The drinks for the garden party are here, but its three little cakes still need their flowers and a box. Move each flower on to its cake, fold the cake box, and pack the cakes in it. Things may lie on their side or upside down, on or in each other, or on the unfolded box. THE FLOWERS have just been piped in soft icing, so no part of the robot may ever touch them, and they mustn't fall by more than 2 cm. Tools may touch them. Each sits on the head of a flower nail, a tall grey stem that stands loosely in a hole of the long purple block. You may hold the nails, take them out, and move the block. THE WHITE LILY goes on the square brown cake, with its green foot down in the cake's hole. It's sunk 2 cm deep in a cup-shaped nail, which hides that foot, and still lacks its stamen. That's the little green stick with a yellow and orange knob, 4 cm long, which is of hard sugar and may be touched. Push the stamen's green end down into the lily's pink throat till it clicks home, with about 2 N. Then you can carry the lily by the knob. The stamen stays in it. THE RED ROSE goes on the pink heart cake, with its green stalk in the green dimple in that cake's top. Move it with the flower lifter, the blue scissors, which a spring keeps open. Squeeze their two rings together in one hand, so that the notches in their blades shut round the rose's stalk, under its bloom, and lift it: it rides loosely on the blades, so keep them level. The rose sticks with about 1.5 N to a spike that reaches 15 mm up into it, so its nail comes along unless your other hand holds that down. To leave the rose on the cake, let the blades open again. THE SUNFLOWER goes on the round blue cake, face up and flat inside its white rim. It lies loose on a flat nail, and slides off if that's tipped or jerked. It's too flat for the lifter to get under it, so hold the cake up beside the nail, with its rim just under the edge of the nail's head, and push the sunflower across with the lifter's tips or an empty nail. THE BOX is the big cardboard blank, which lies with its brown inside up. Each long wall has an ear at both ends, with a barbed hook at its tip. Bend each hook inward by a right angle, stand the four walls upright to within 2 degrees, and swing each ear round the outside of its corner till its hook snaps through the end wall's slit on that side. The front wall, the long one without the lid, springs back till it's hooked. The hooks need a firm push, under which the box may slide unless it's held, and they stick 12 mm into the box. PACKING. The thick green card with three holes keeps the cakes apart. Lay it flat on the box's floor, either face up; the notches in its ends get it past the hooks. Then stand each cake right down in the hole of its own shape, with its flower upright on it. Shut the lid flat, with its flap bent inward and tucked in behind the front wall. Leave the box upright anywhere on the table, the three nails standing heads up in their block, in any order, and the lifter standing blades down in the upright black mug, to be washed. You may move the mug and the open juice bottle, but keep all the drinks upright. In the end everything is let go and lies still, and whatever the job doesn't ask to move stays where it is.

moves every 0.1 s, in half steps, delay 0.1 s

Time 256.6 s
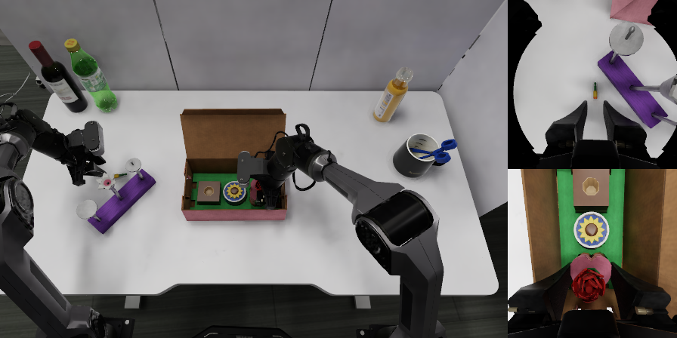C563 R504703336470595500503501600060 L404700350534594510528501404028

R499516502
R499512502
R499514502
R499516502
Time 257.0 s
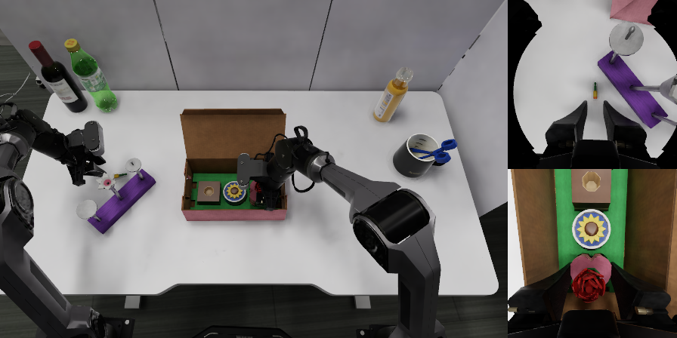C563 R504705336470595500503501600060 L404700350534594510528501404028

R499518502
R499518502
R499512502
R500510500
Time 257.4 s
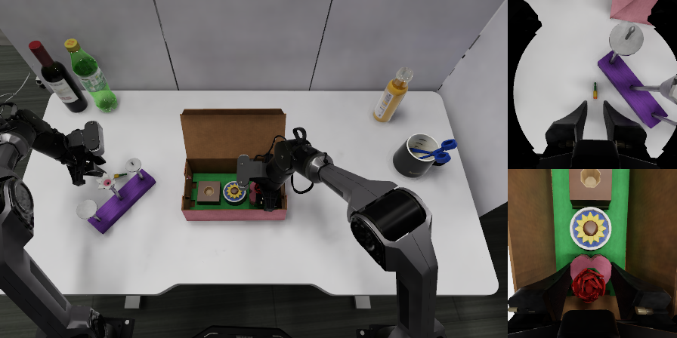C563 R504706337470595500502501600060 L404700350534594510528501404028

R500508500
R501508498
R501508498
R501510498
R500510500
R501508498
R501508498
R501510498
R501508498
R501508498
R501508498
R501510498
R501508498
R501508498
R501508498
R501508498
R501508498
R501508498
R501508498
R501506498500500500514 L502516501
R501506498500500500510 L504532501
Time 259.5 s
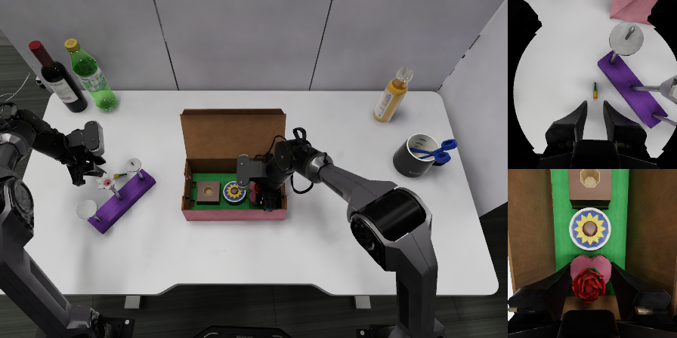C563 R504707337469595500503500600064 L404700350534594510528501404028

R501484498498498499505 L507548503
R503462497 L510558503
R504434495 L511552506
R504408495 L512544504500500500500
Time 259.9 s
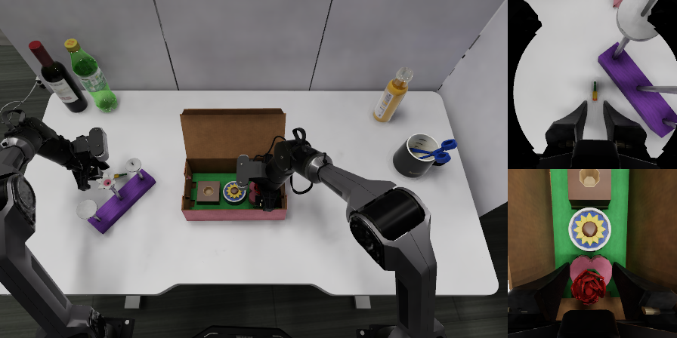C563 R503706337469595499503502600070 L404709349534594510529500404028

R504404498 L512532504
R507398501506508502500 L510518503
R512398502509516505500 L507508503
R512414502509518505500 L507500503
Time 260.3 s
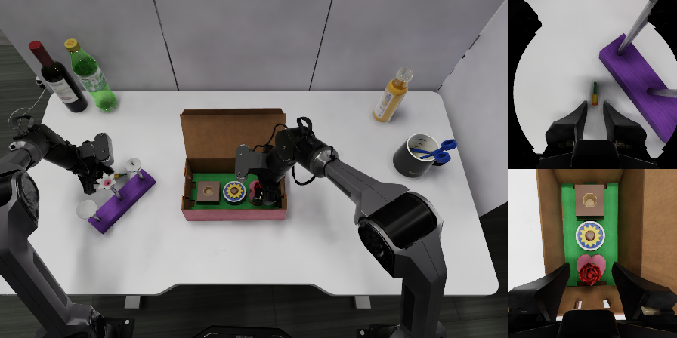C563 R503693337467595502506500600070 L405713350534594510530500405028

R514424501511524506494 L507500503
R519436502512532507494 L507500503
R520440503514540511491 L507498503503502500494
R520438511520544513494 L507498503503502500494
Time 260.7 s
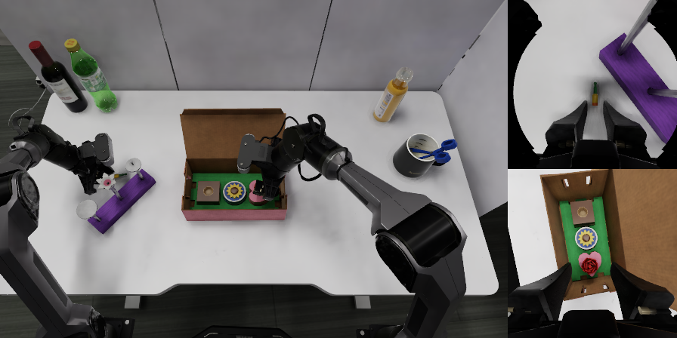C563 R505684337465593512522496597062 L405713350534594510530500405026

R519438515522544515491 L506498502502502501488
R519438515522544515494 L506496502502502501488
R519438515520544516491 L506496502500502500489
R519438515520544516494 L506496502500502500492
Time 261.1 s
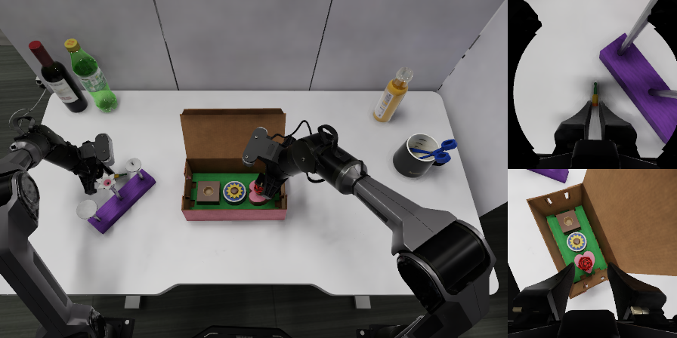C563 R508678338464588529546490588051 L405713350534594511530500405010

R517438514520544516491 L506496502500502500494
R517438514522544515494 L506496502500502500495
R520438513522544515492 L506496502500502500495
R522438515523544516494 L506496502500502500495
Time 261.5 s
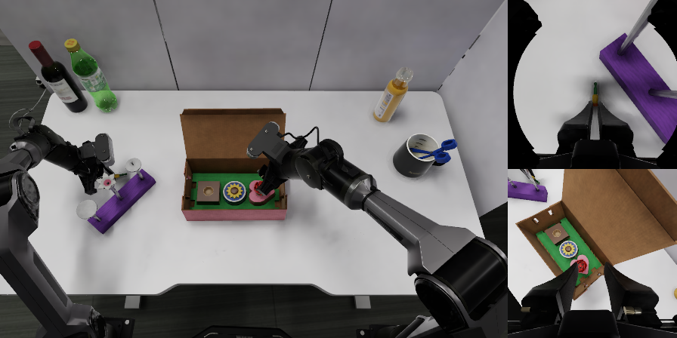C563 R510672339467583545567486573041 L405713350534594511530500405008

R522438515522544518491 L504488501500502500504
R522438515522544518494 L503478500
R523440516522544518491 L500472500
R526440516522544518494 L497464503
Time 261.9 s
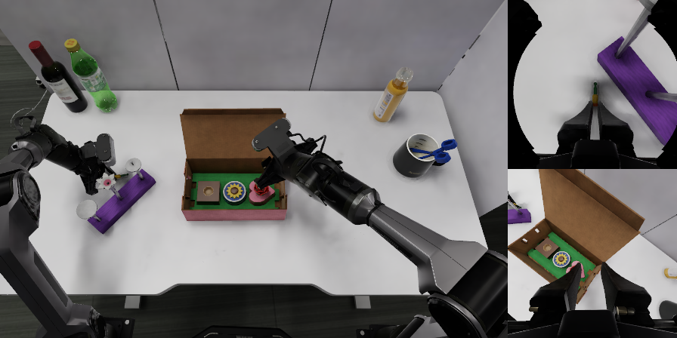C563 R512666340474576560583486553030 L406712349535593509529499404008

R529442515523546516491 L496470505
R532446515522546515494 L496478505
R539450516522548515491 L496486505
R543454517520548513494 L495488503
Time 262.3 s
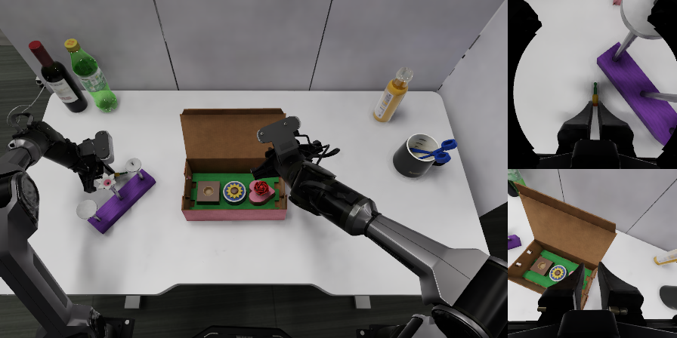C563 R514661342484567572594489531019 L407710349535593509529499404009

R546458519522550515491 L495488503
R549462522523548513494 L495488503
R540470517517536508500 L495488503
R537476517515530507500 L495488503
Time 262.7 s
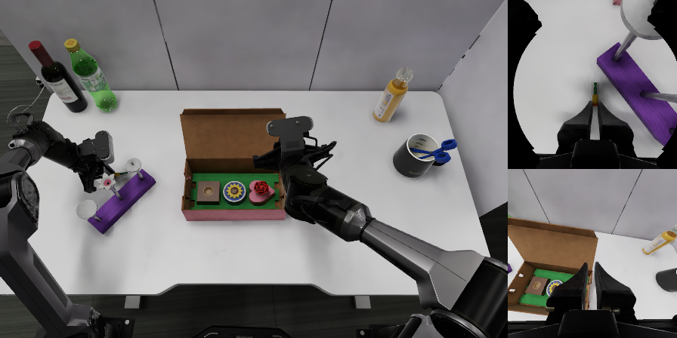C563 R518657345496559580600496508011 L406710349535593509528499404009

R536480516515528504500 L496490505
R534480515513528506500 L497492503
R533480513513526503500 L497496503
R531480512513524503495
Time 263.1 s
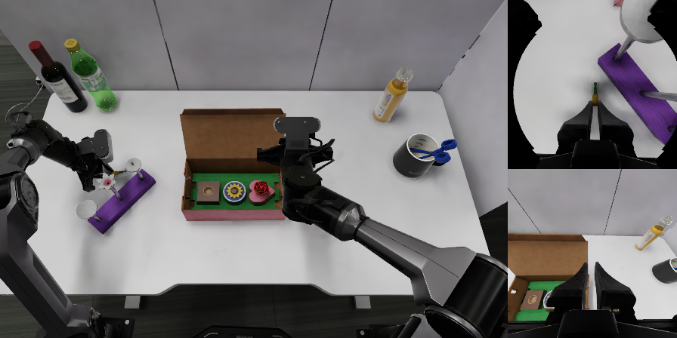C563 R521658346504557582600499496011 L406709350534593510529500404009

R531478512513524503495
R530476514515524504495
R528474513513520503500
R521472509512514502500
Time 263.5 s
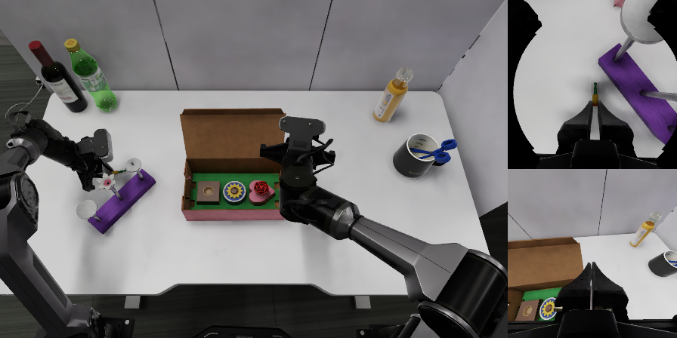C563 R524659347511555583599502486000 L406708350534593510529500404009

R517472508510510500500
R514472508508508499500
R512472507510506498500
R512472507510506498500
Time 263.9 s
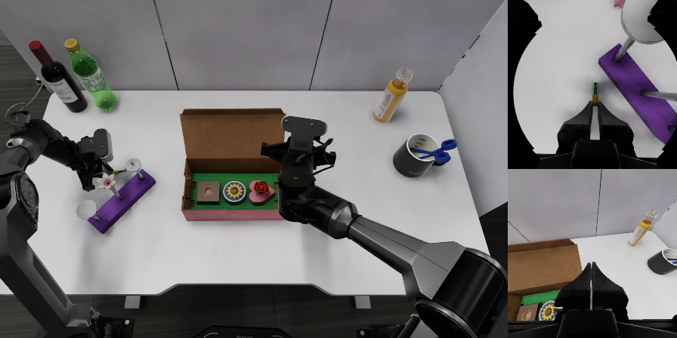C563 R524659348512554583599502484000 L406708350534593510529500404009

R513472506510506498500
R513472506508506499500
R512474504508506499500
R512474504507506498500
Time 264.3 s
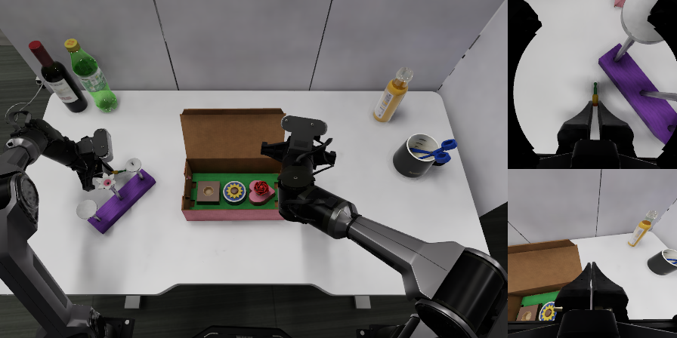C563 R524658348512554584599503484000 L406708350534593510529500404009

R512474504507506498500
R513474506508504496500
R512474504508504499500
R512474504507504498500
R512474504507504498500
R512474504507504498500
R512474504507504498500
R512474504507504498500
R512474504507504498500
R512474504507504498500
R512474504507504498500
R512476504507504498500
R509478505507504498500
R506484502
R504488501
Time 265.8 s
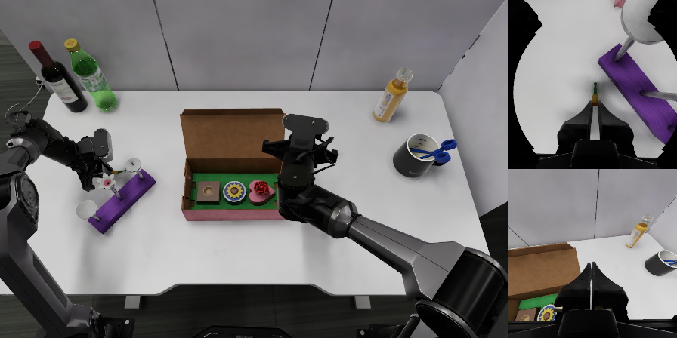C563 R525657348515552584598501482000 L406708350534593510529500404009

R502490501
R502490501
R502492501
R502492501 L494484498
R502492501 L488468496
R502492501 L485438493505506509500
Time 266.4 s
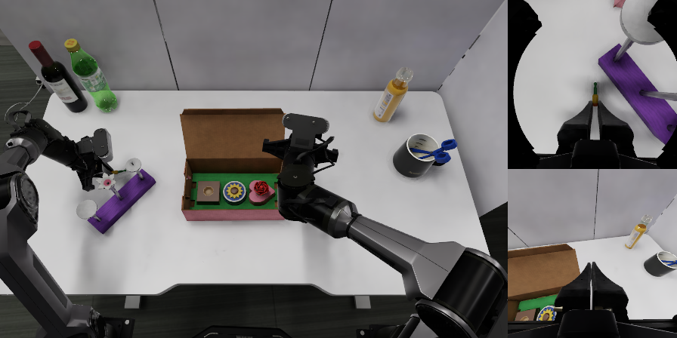C563 R526656348515552584598501482000 L406707350534593510528500404009

R502492501 L479418491509510520500
R501492498 L485420490512516530500
R501494498 L491432492514520537500
R501496498 L501444493514524540500
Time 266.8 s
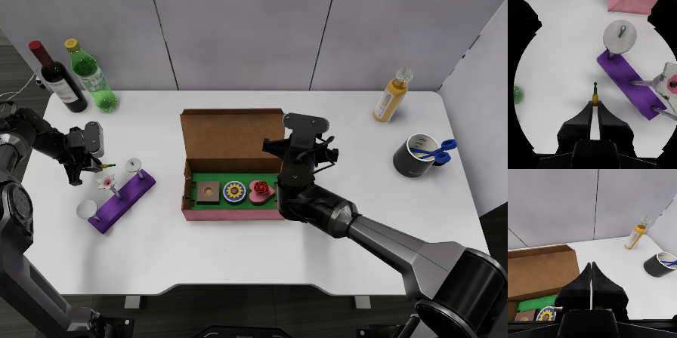C563 R526656348515551585598501482000 L403694349522597514520509402009

L502454491515524543500
L502458491515524543500
L501456493516522541500
L501456496516522541500
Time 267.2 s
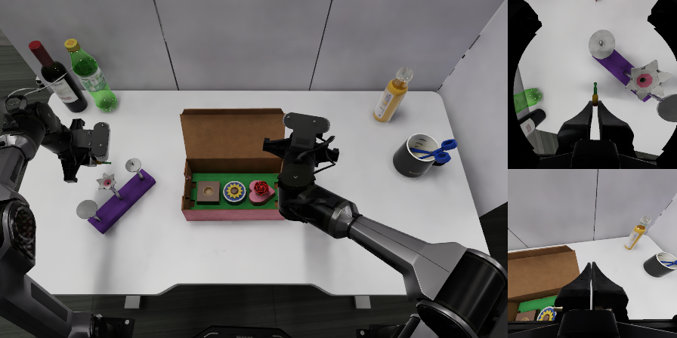C563 R526655348515551585598502482000 L403685347502598519503519402009

L501454496517524542500
L503454497517524542500
L503454497517524542500
L503454497517524542500
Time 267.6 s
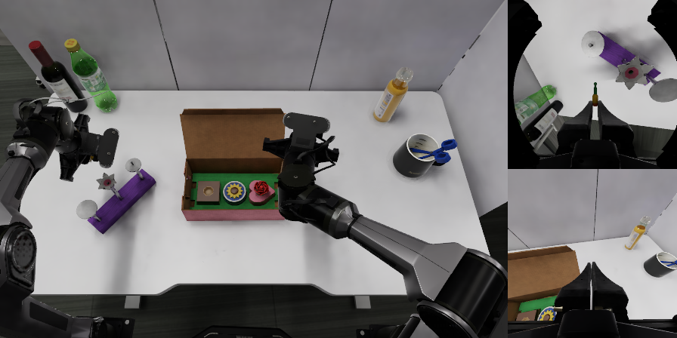C563 R526655348515551585598502482000 L403677347483594528485526405009

L503454497517526542500
L504456495517526542500
L507456495519526541500
L508460493517526539500
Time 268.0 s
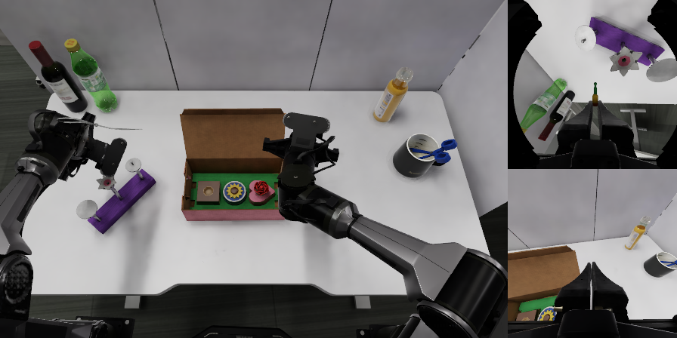C563 R526655348515551585598502482000 L403669345466585540465528410009

L509460492517526539500
L513464490516526541500
L516468487517526542500
L518478484517526539500
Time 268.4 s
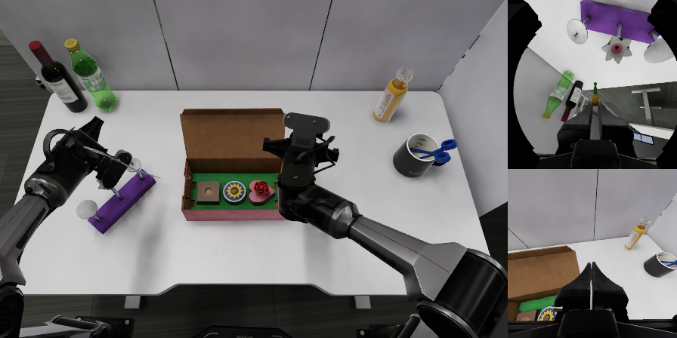C563 R526655348515551585598502482000 L405663344455572552447526419009

L519484482514524537500
L523492478512522536500
L527496473512522536500
L526498467516522538500
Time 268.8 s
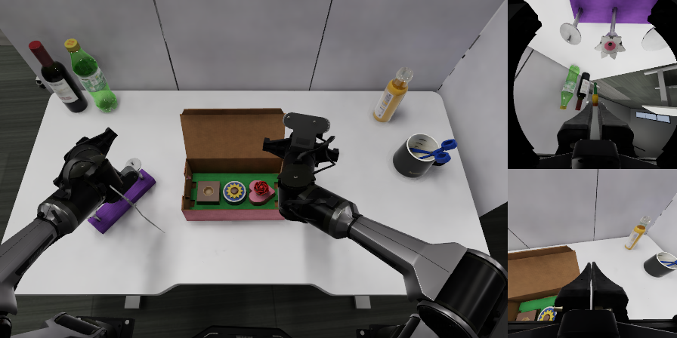C563 R526655348515551585598502482000 L409661340449558564433520429009

L528498466516524541500
L525498469514520537500
L521498473512518530500
L516510480510514523500
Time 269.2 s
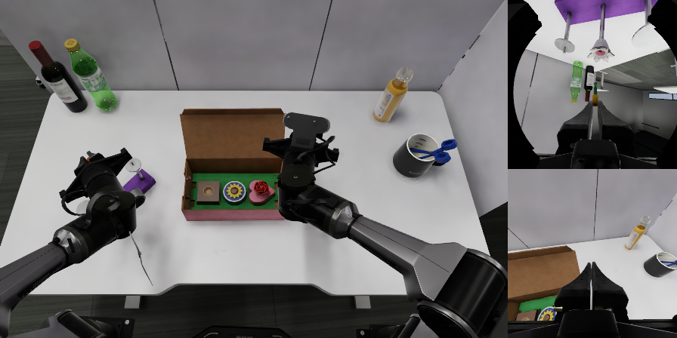C563 R526655348515551585598502482000 L413660336448543574422511439009

L512522482508512519500
L507520488504506514500
L504526495500504510500
L501528498498502506500
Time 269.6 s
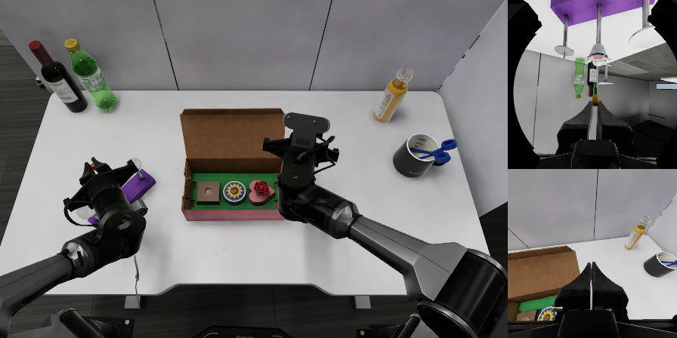C563 R526655348515551585598502482000 L415662334448536578419509442009

L501532498496502505500
L500526497496502505500
L500526497496502505500
L500526497496502505500
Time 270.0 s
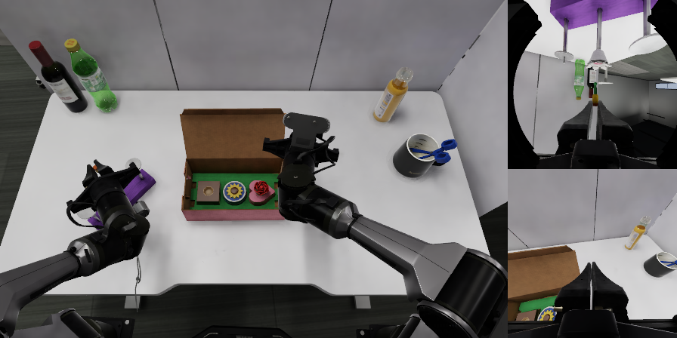C563 R526655348515551585598502482000 L415665334448536578419509442009

L500530497496502505500
L500530497495502506500
L500524497495502506500
L500518497495502506500
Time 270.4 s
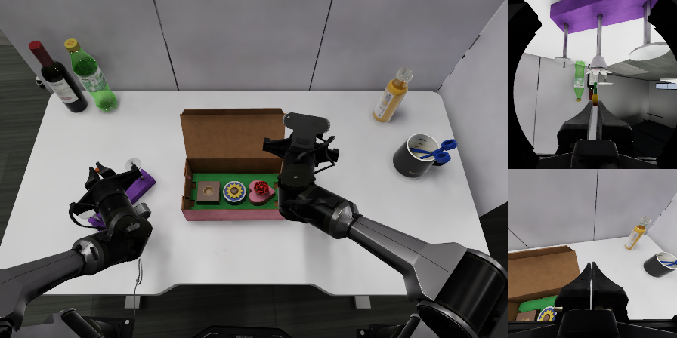C563 R526655348515551585598502482000 L415668334448536578419509442009

L498514496496502505500
L498512496496502505500
L498512496496502505500
L498512496496502505500
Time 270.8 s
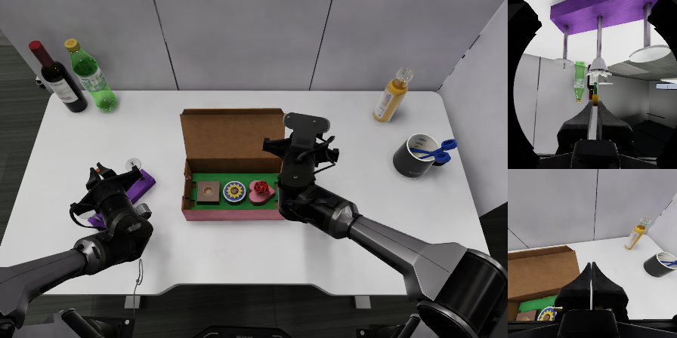C563 R526655348515551585598502482000 L415668334448536578419509442009

L498512496495502506500
L498512496495502506500
L498512496495502506500
L498512496495502506500
L498512496495502506500
L498512496495502506500
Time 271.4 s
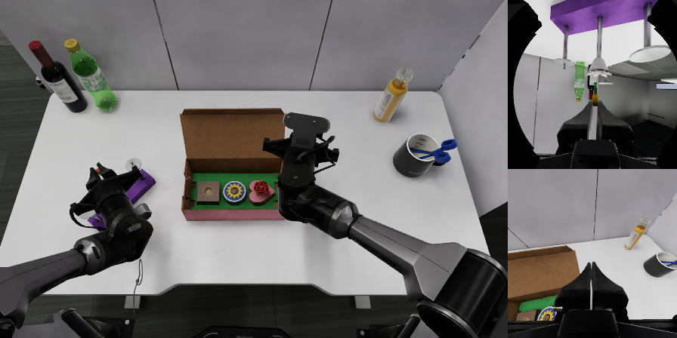C563 R526655348515551585598502482000 L415668334448536578419509442009

L500508497496502505500
L501504498
hold
hold
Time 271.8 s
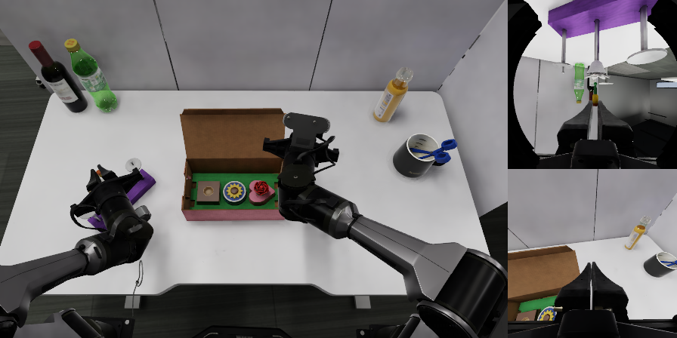C563 R526655348515551585598502482000 L415669333448536578418507443009

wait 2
L498508499
L497514497
L497518497
L497518500
L497512500
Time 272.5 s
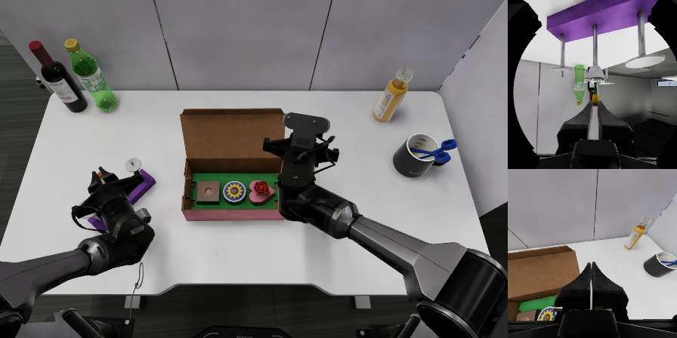C563 R526655348515551585598502482000 L415672333449536578418505443009

L497512500
L497514500
L496510499
L496510499
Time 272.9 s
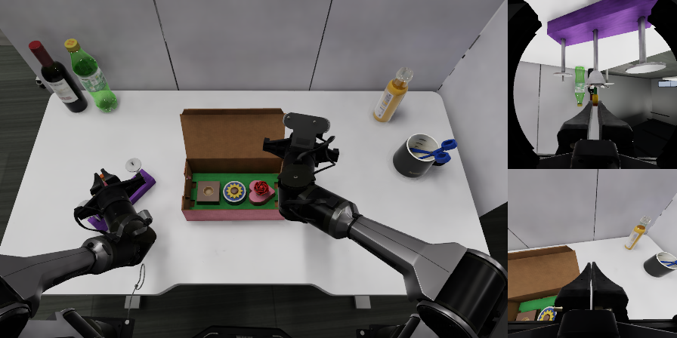C563 R526655348515551585598502482000 L415674333449536578418505444009

L496512499
L497512500
L496506499
L496502499
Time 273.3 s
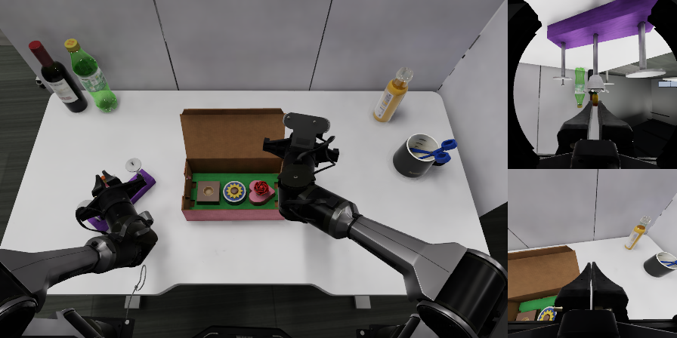C563 R526655348515551585598502482000 L415675333449536578418505443009

L496500499
L496500499
L496500499
L496500499
L496500499
hold
L497500500501498498514
L497500500501498498512
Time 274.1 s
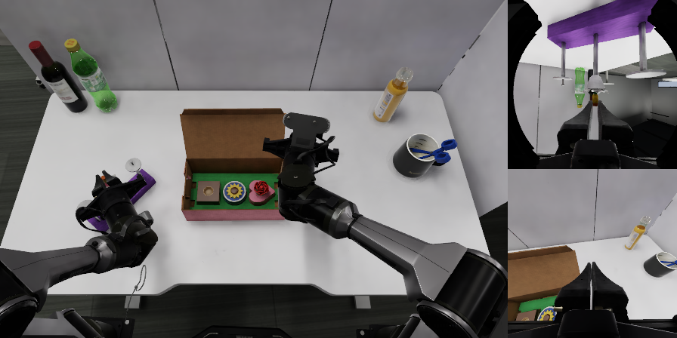C563 R526655348515551585598502482000 L415675333449536578418506443012

L497500500501498498508
hold
hold
hold
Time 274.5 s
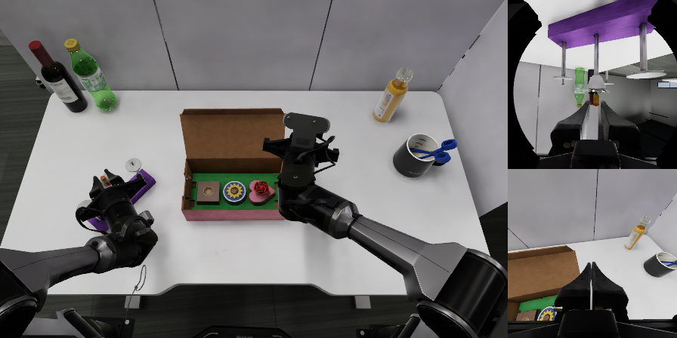C563 R526655348515551585598502482000 L415675333449536578418507443020

L506488489
L515474478
L524456463499496492500
L529442454497494482500
L523452468498484470500
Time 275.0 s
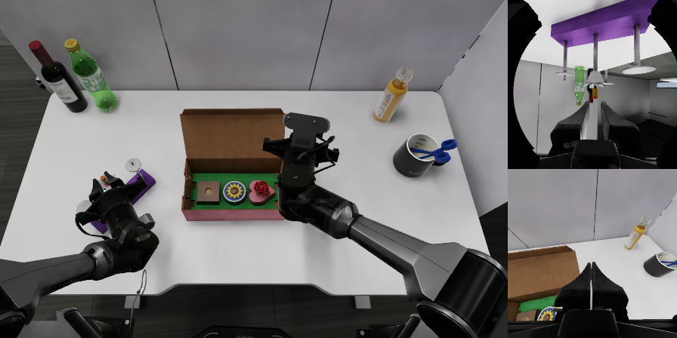C563 R526655348515551585598502482000 L417670328448537577420509441020

L515468481498478465500
L505484494502470463500
L503492500504468463500
L497494503504464463500
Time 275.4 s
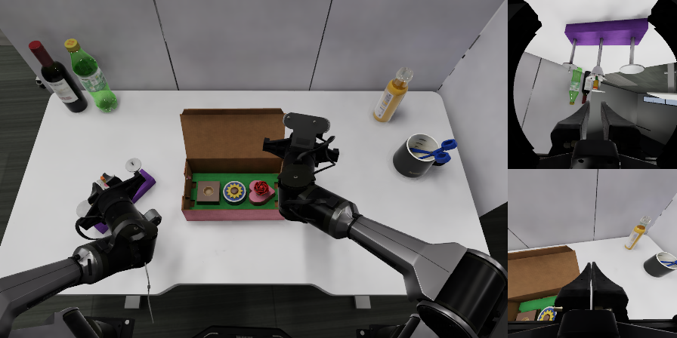C563 R526655348515551585598502482000 L419667326446547569431522431020

L496498505503462461500
L498500506501464460500
L499502504501466460500
L502504507503468458500
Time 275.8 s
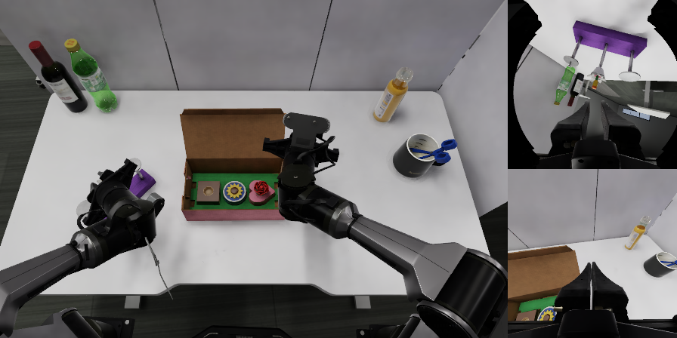C563 R526655348515551585598502482000 L417667326442558558453535419020

L505504509504470457500
L508504512504470454500
L510504513504470454500
L511504512505472455500
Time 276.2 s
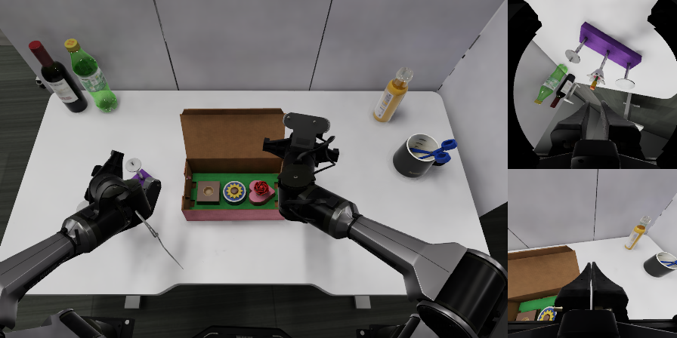C563 R526655348515551585598502482000 L416668326445569548478543412020

L512504514505472455500
L512502514505472455500
L512500517506472454500
L513500516506472454500
